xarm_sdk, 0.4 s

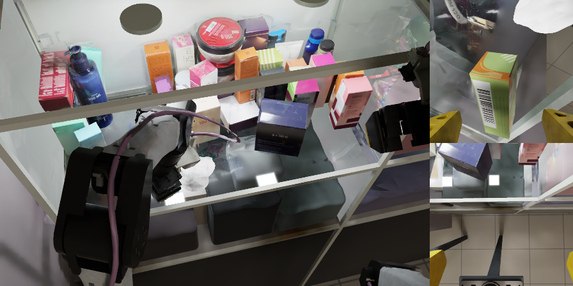R 194 -274 313, 48 -1 -88, -2 -100 0, 94. L 345 142 49, 17 32 -93, -88 -37 -29, 64. Camera -101 97 820, 55 -12 -83, -22 -98 0
right.set_servo_cartesian([194.2, -274.3, 312.6, 180.0, -28.8, -0.9])
right.set_gripper_position(850)
left.set_servo_cartesian([345.2, 142.0, 49.0, -162.5, 12.6, -63.1])
left.set_gripper_position(574)

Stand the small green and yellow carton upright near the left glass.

left.set_servo_cartesian([349.3, 149.3, 38.1, -159.4, 13.7, -60.6])
left.set_gripper_position(579)
